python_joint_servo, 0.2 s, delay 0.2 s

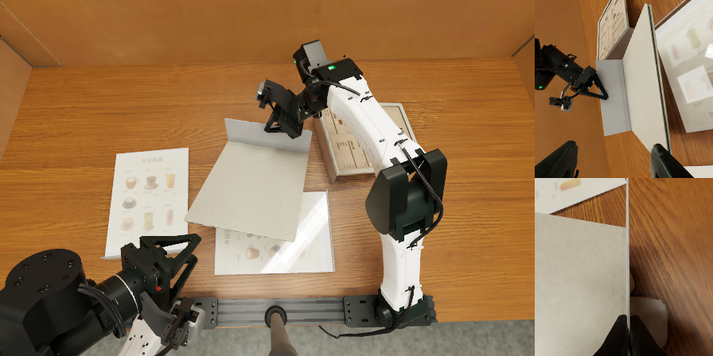R joints 20 131 119 -64 -38 -47, 428 20 151, -3 65 -76, 95 -21 -22, 2. L joints -15 36 73 -76 27 95, 112 144 341, 55 -62 -56, -55 23 -80, 45. Camera 67 29 793, 34 0 -94, -1 -100 0
right.servo_j([0.351, 2.288, 2.079, -1.112, -0.671, -0.820])
right.gripper.move(0.002)
left.servo_j([-0.270, 0.624, 1.276, -1.335, 0.463, 1.664])
left.gripper.move(0.045)

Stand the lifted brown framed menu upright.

right.servo_j([0.349, 2.228, 2.037, -1.138, -0.903, -0.936])
right.gripper.move(0.000)
left.servo_j([-0.264, 0.624, 1.276, -1.335, 0.465, 1.666])
